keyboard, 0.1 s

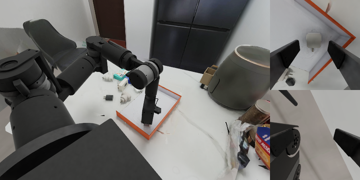R 404 1036 -266, 16 97 17, 69 2 -72, 86. L 62 548 342, 0 100 -1, -19 -1 -98, 60. Base. Head 50 46. Camera 607, 0 72 70, 100 0 0

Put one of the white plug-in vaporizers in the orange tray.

L> r1 w3 q1
